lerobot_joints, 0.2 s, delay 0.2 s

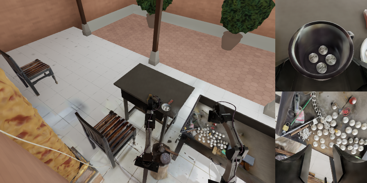R joints 21 117 128 -66 9 14, 454 -154 240, 59 6 -80, 8 -100 -1, 42. L joints 12 147 103 32 29 6, 673 375 47, 94 -29 -19, -29 -96 0, 86. Camera -433 259 1379, 66 21 -72, 30 -95 0
{"right_j1.pos": 21.4, "right_j2.pos": 116.6, "right_j3.pos": 128.1, "right_j4.pos": -66.0, "right_j5.pos": 9.3, "right_j6.pos": 13.9, "right_grip.pos": 48, "left_j1.pos": 12.4, "left_j2.pos": 147.0, "left_j3.pos": 102.8, "left_j4.pos": 31.7, "left_j5.pos": 28.7, "left_j6.pos": 6.0, "left_grip.pos": 99}

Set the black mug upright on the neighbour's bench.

{"right_j1.pos": 21.4, "right_j2.pos": 116.6, "right_j3.pos": 128.1, "right_j4.pos": -66.0, "right_j5.pos": 9.3, "right_j6.pos": 13.9, "right_grip.pos": 48, "left_j1.pos": 13.0, "left_j2.pos": 142.8, "left_j3.pos": 98.5, "left_j4.pos": 31.0, "left_j5.pos": 29.0, "left_j6.pos": 6.0, "left_grip.pos": 100}
